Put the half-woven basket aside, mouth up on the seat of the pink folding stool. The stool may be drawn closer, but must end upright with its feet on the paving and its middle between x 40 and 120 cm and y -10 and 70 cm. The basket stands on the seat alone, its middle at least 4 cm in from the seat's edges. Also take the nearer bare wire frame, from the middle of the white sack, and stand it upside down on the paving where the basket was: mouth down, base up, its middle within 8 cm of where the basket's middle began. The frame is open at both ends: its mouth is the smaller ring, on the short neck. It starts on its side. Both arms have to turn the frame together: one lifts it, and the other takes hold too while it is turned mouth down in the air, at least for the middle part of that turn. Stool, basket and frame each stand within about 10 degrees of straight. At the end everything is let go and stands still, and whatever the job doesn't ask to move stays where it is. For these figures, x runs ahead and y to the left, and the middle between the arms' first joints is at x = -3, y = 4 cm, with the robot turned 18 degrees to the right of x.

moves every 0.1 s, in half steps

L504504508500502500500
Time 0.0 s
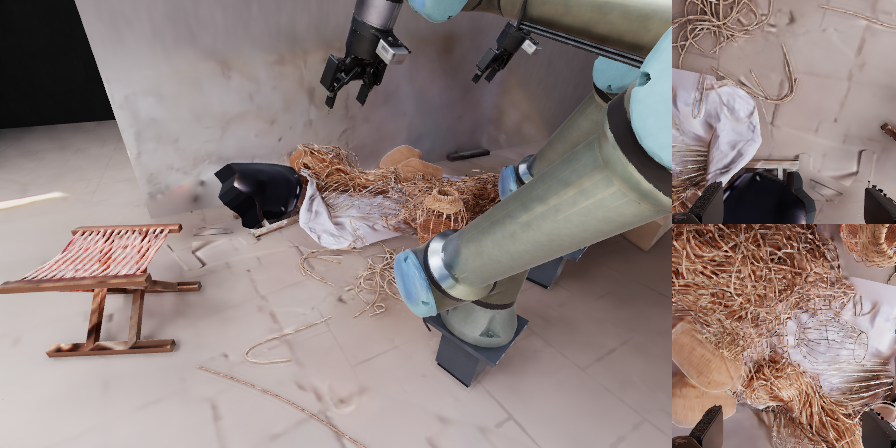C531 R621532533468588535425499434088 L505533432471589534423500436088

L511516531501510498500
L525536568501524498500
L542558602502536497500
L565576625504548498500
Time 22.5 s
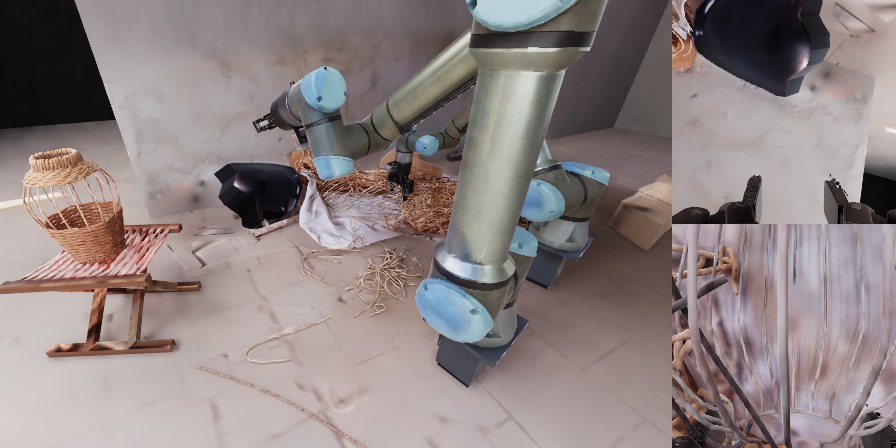C531 R572657570496600498450500586087 L455548459447536577425521438042

R500502500500498500460
R500500500500498500460
R500500500500500500460
R500500500500500500460
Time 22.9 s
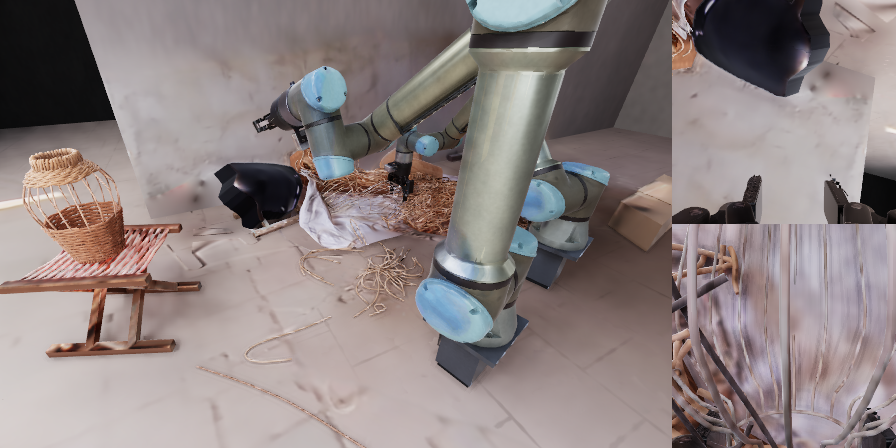C531 R572657570496600498449500586085 L455548459447536577425521438042

R500500500500500500460
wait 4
R500488500
R500476500
R500466500
R499464502
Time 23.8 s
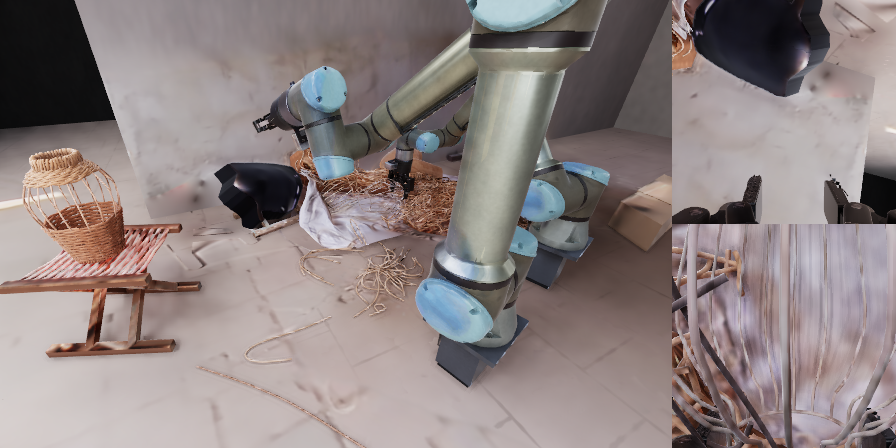C531 R573654570497600498449500586085 L455548459447536577425521438042

R498464503
R498464503
R498464503
R499462502
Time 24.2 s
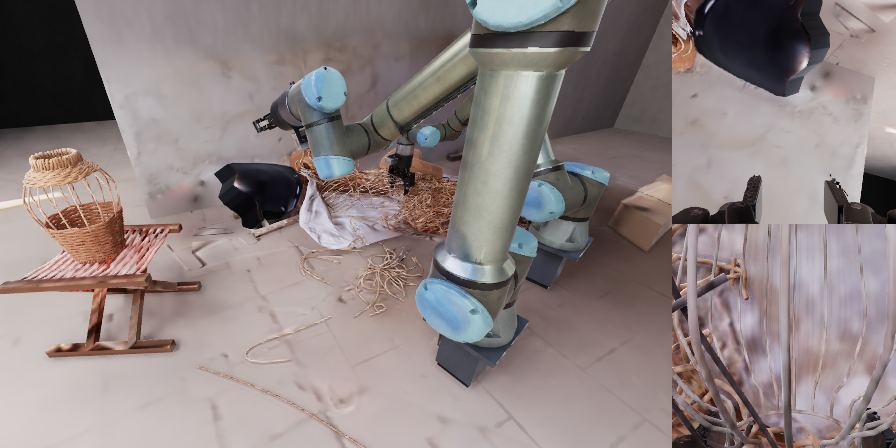C531 R573648570497600498449500586085 L455548459447536577425521438042

R499474504
R499486504
R499496504
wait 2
R491482498501496498490
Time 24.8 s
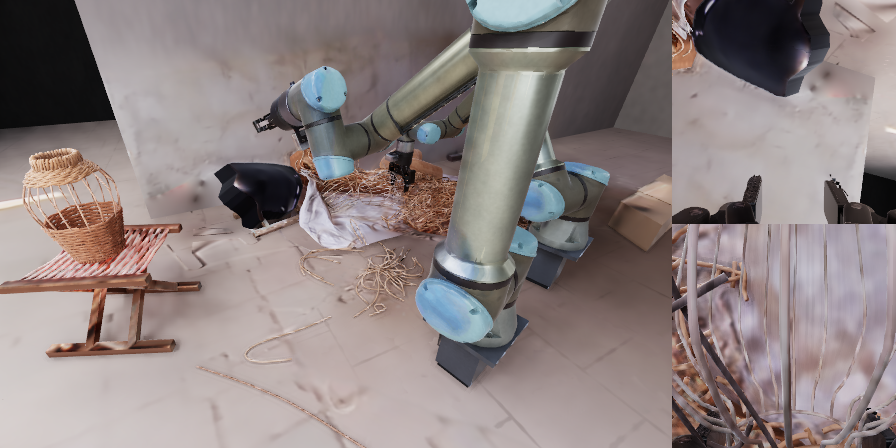C531 R572645570497600498449500586085 L455548459447536577425521438042

R467438490502484497490
R435374469507468495490
R410312447508452493490
R403270416512444491490
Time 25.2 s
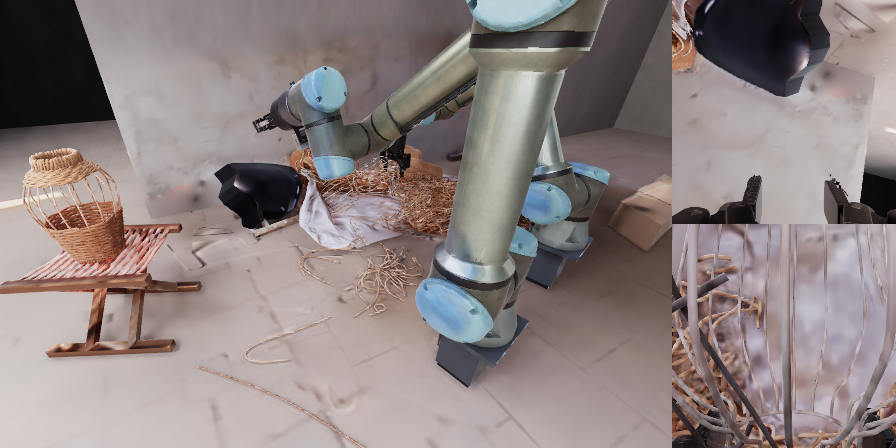C531 R563627565500600500436500576085 L455548459447536577425521438042

R410246391512440491490
R429246370512440491490
R453268369511444493490
R476314385509456492490
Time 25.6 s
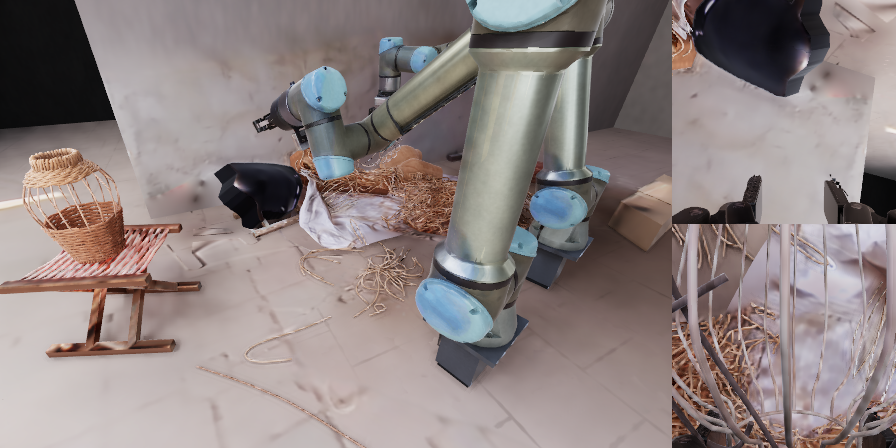C531 R549578541504600509410500544085 L455548459447536577425521438042

R492380423507472495490
R497444465502488497490
R499486492
hold
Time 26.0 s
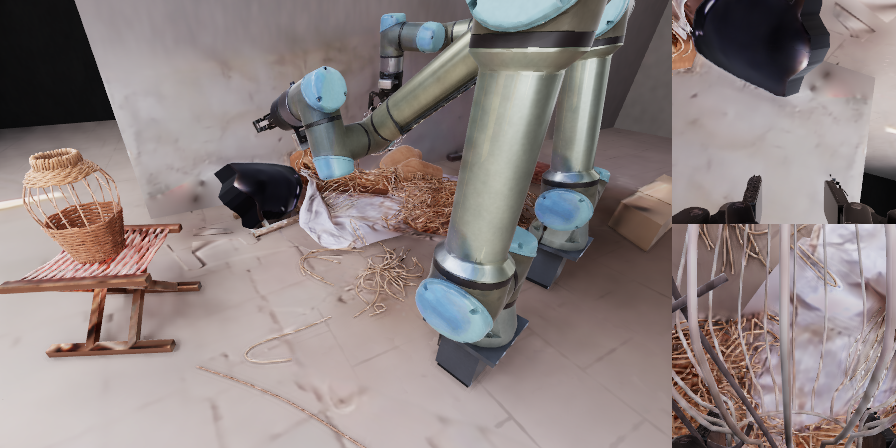C531 R548567534505599511407500536085 L455548459447536577425521438042

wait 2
L502500504502502501500
L509504517503506502500
L521508535507512508500
L533512552510516510500
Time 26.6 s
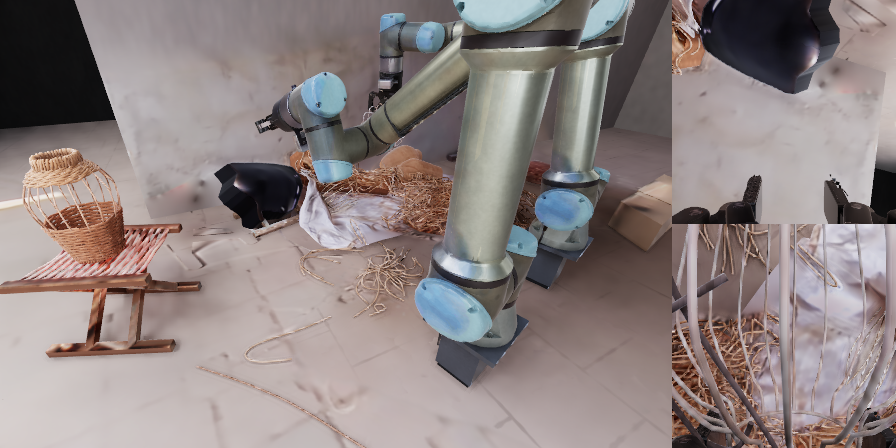C531 R548567534505599511407501536085 L457549463449532580421521442042

L547516563512522514500
L561520571513526516500
L576526575515530517500
L589528575518532519500
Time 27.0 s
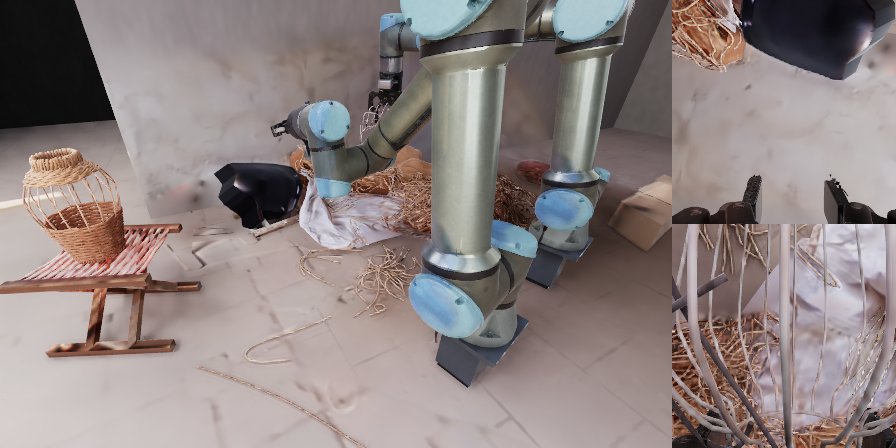C531 R548567534505599511407501536085 L468552476461520590411517457042

L601530569520534520500
L611532560520534520500
L618534547520534520500
L622534535520534520500
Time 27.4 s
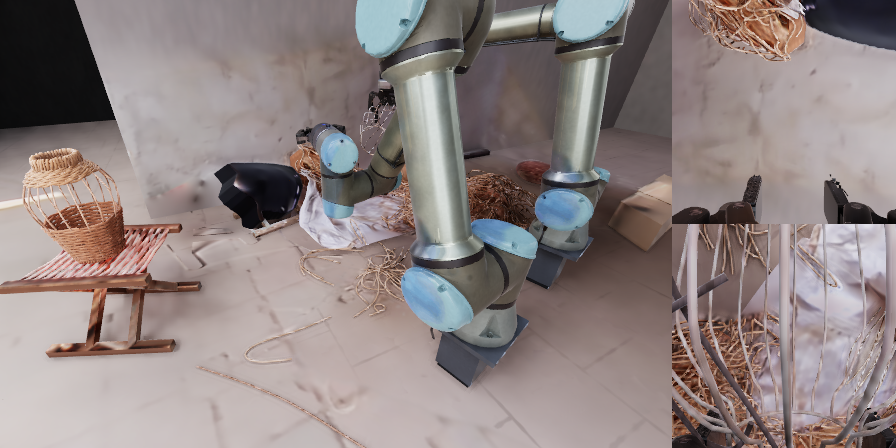C531 R548567534505599511407501536085 L485557485477506597403510476042

L622534523521534522500
L620532513520530520500
L610530503518528519500
L599526497515524517500
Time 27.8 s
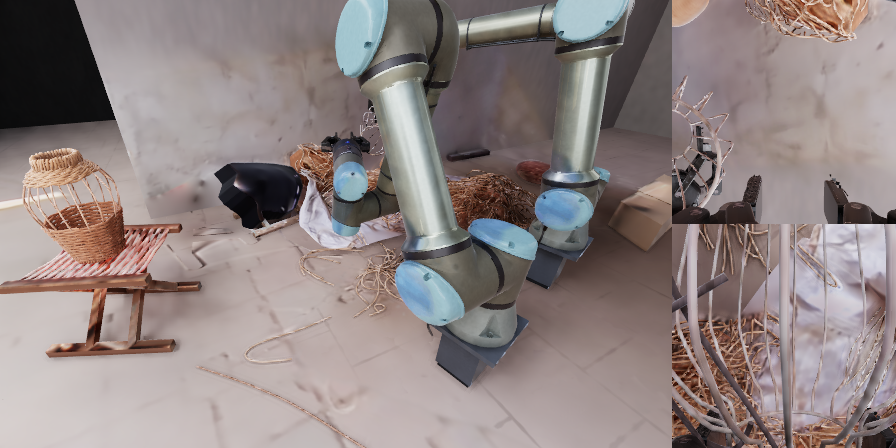C531 R548567534505599511407501536085 L507563488496492600400499496042

L580524492513520513500
L563518491508514509500
L538512494505508507500
L518504496
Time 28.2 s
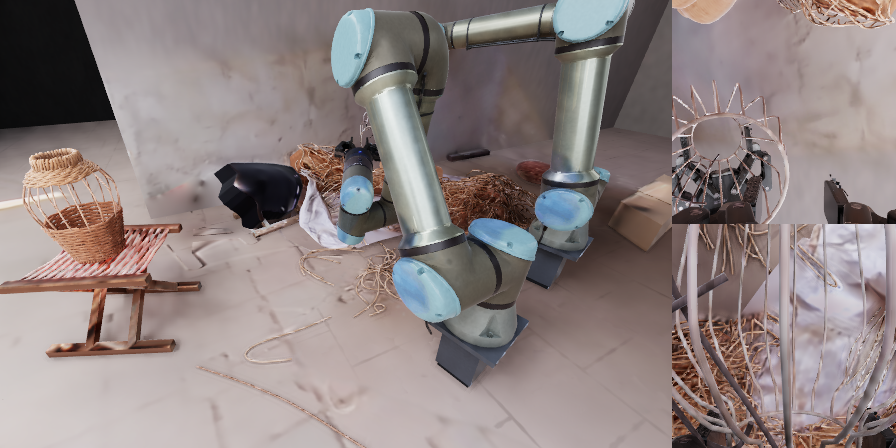C531 R548567534505599511407501536085 L519566487507485599401492506042

L506502499
hold
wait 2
L503500512
L503502525501500498500
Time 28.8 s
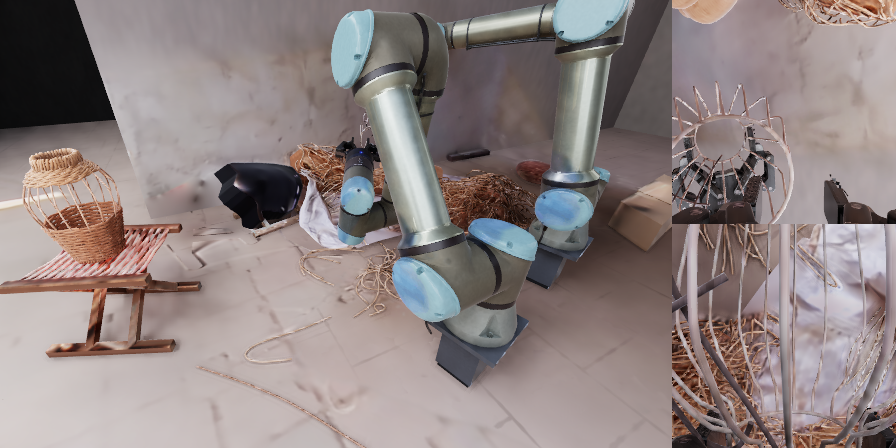C531 R548567534505599511407501536085 L520566487507485599401491506042

L502502532
L501502531
L502498530
L501498531501498498500
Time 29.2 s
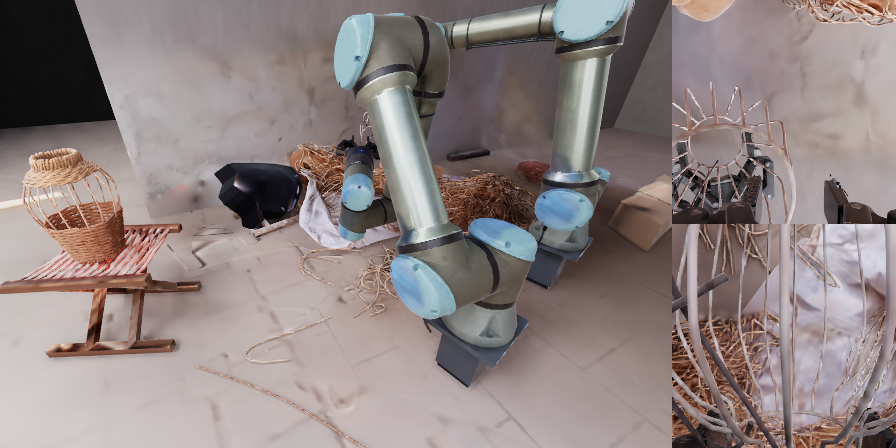C531 R548567534505599511407501536085 L520566493507485599401492506042

L501498531
L501496531
L502496530
L501496518500500500460
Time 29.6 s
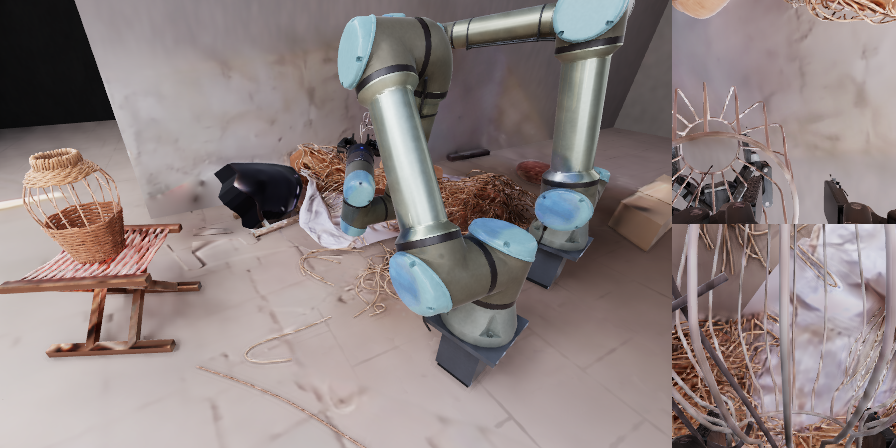C531 R548567534505599511407501536085 L521566498506484599400493505042

L499496507500500500460
L499498502500500500460
L499498502500500500475
L499498502500500500490
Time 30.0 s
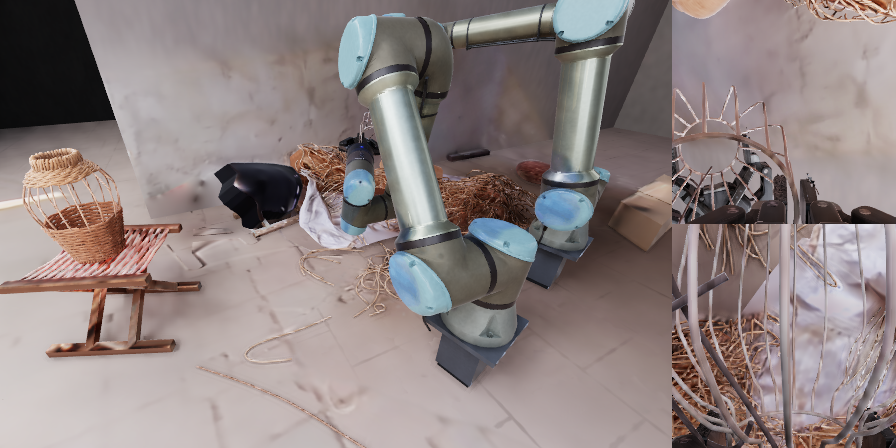C531 R548567534505599511407501536085 L521566499507485599400493505011

L499498502500500500490
L500498500500500500490
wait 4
R501514498485500506490 L500488500488500506490
R500526497471500510490 L500478500473500512490
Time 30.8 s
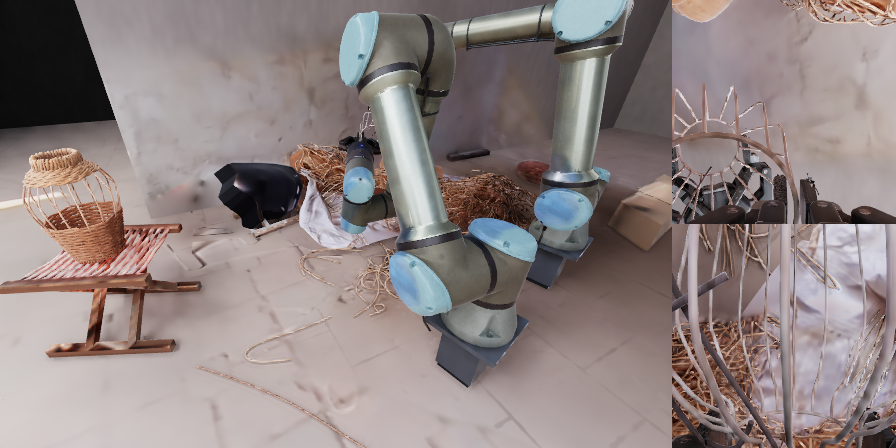C531 R548568534503600507407500536085 L521565499507489599401491506011

R498534493460500515490 L502470501462500516490
R497532490460500515490 L502470501460500515490
R497530490462500516490 L503470505462500513490
R496530489462500516490 L502470507462500513490
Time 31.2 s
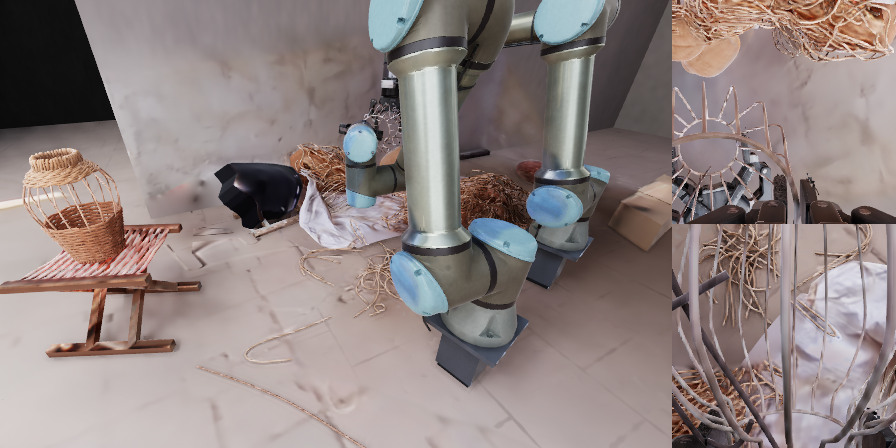C531 R548574533493598482407500536084 L521560500507514599402484509011

R494530488463500514490 L504472508463500514490
R494528485460500515490 L505472509462500516490
R494526485462500513490 L506472512462500516490
R494524482460500515490 L506472515462500516490
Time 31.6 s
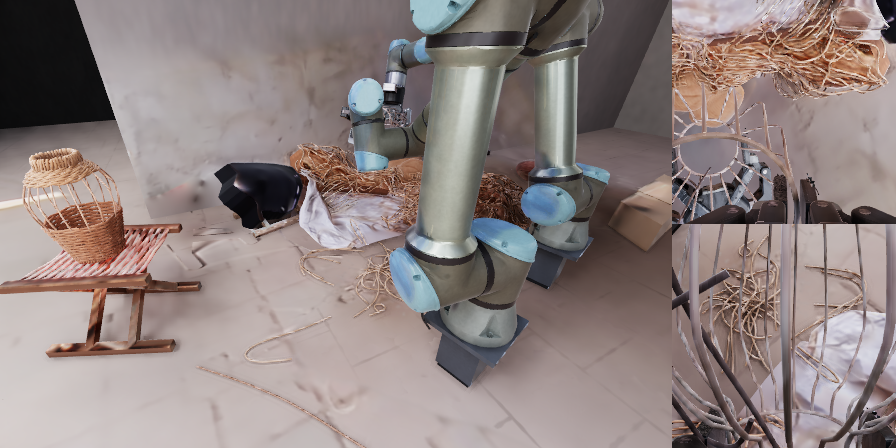C531 R547579530485590459407501536084 L521555501504539592403478514011

R492524481463500514490 L508476516463500514490
R493524479462500516490 L509476517463500514490
R492522478462500516490 L508478519462500513490
R490520477460500515490 L507478521460502515490
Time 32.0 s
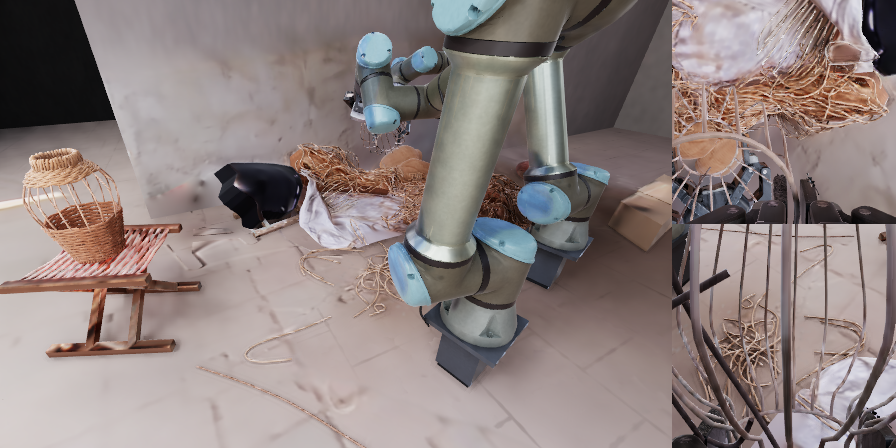C531 R546583527478578441407501536084 L523551504500557582405474519011

R489518476460500515490 L508480522460500515490
R490516474462500513490 L508482522462500516490
R490514474462500516490 L511484524463500514490
R490512474462500516490 L510484526463502514490
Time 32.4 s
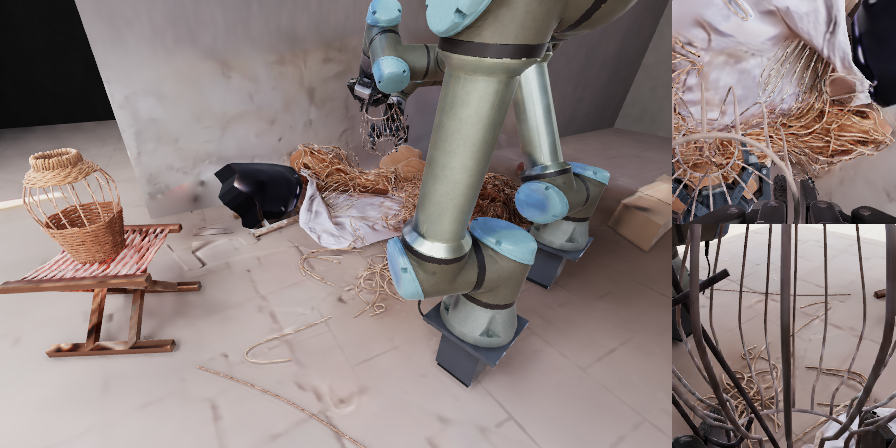C531 R544586521471556422406501535084 L524547508493577563408470527011

R488510473462500516490 L512488527462502513490
R488508473462500513490 L510490526460500515490
R490506471462500513490 L510494526460500515490
R490506471462500513490 L510496529460500515490
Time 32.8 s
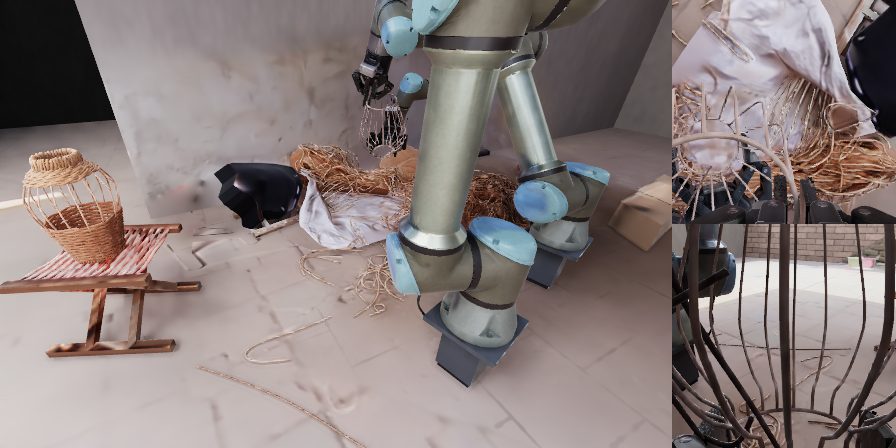C531 R542587517468536412406502535084 L526545512487588546411469533011

R490502471462502516490 L510498529462500513490
R488502473462500516490 L510500529460500515490
R488498470462500516490 L510502529462500516490
R488498470463500514490 L509504527460500515490
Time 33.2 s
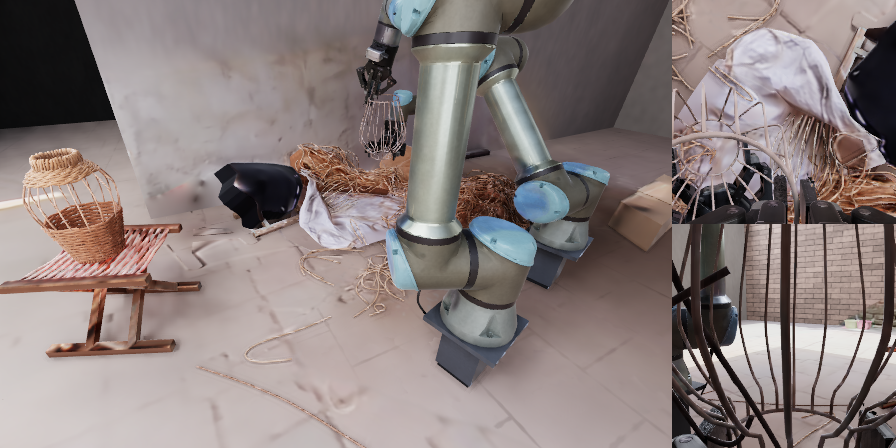C531 R539588511466507406406501535084 L528544518477595520414471542011

R492496481475500509514 L506504518475500509490
R498498493489500504500 L504504508489500504490
hold
hold
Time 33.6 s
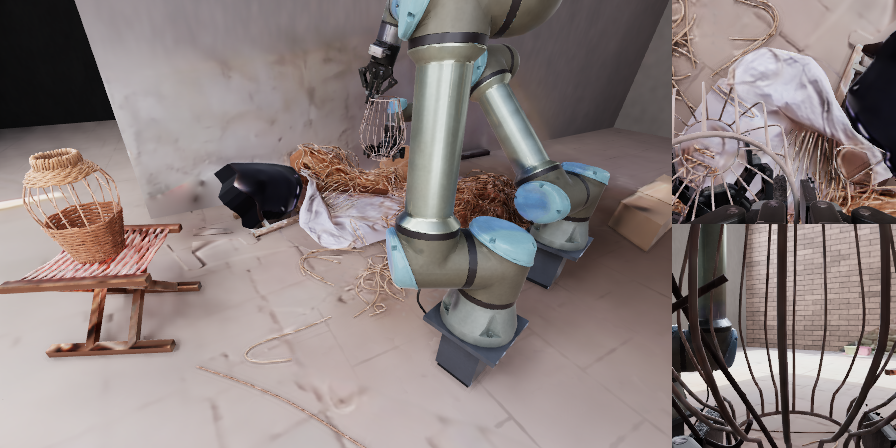C531 R539588509465499406406502535087 L528545520475596513415472544011

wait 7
R504500511
R508500522
R511500531
R510502529
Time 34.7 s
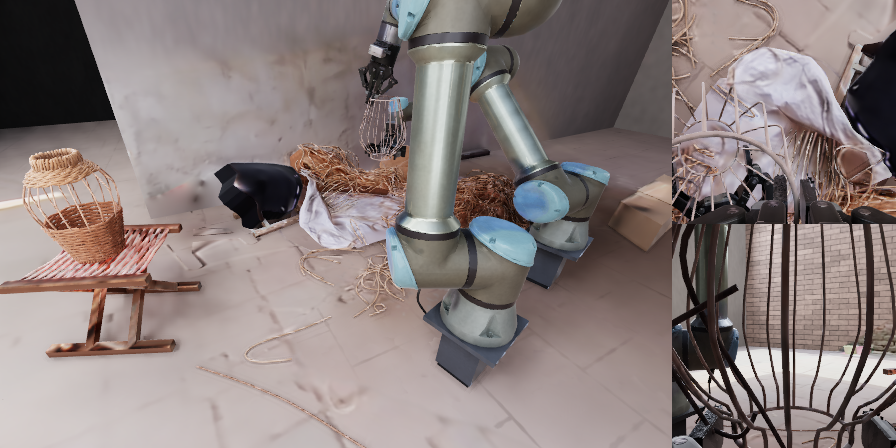C531 R540587513465499406406501535087 L528545520474596513415471544011

R507502526
R507502523
R505502522
R508502519
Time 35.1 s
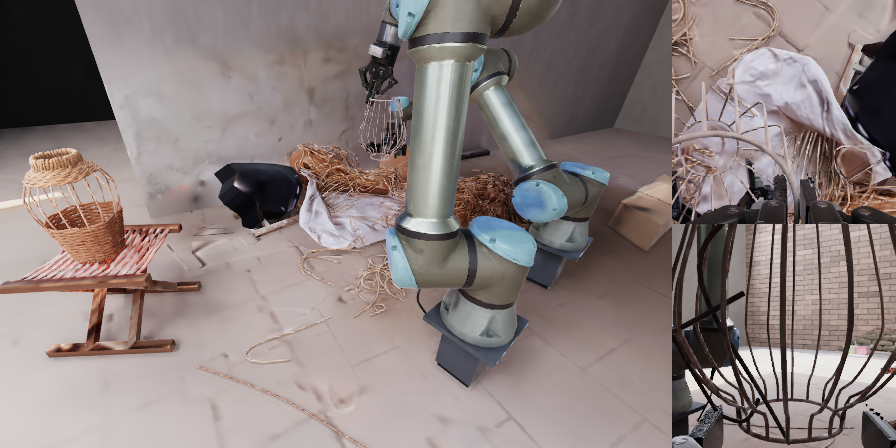C531 R542587517465499406406501535087 L528545520474596513415471544011

R506502518
R506502515
R503502512
R504502511
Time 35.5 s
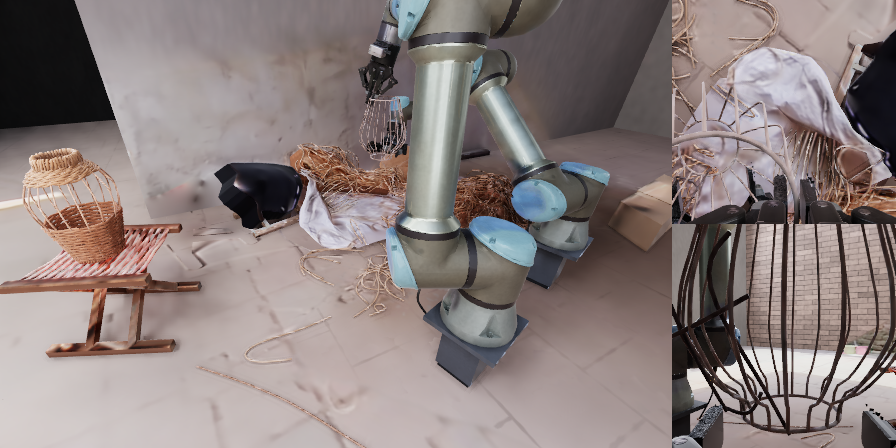C531 R543587519465499406406501535087 L528545520474596513415471544011

R504502511
R504502511
R503502510
R503502510
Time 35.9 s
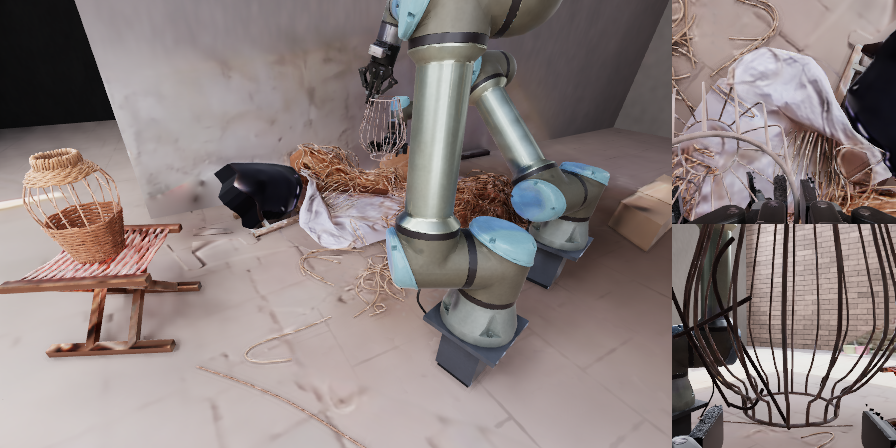C531 R543587521465499406406501535087 L528545520474596513415471544011

R501502508
R501502508
R502502507
R502502507
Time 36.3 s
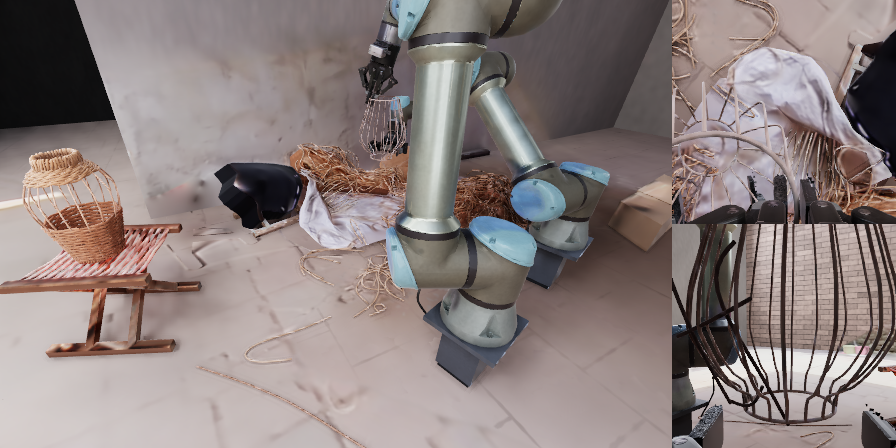C531 R544587522465499406406501535087 L528545520474596513415471544011

R501502506
R501502506
R501502506
R502502507
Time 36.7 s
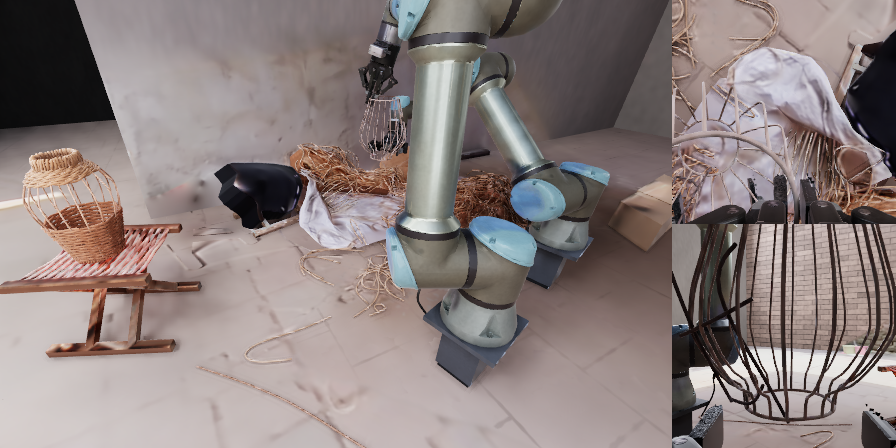C531 R544587523465499406406501535087 L528545520474596513415471544011

R502502507
R502502507
R501502506
R501502506
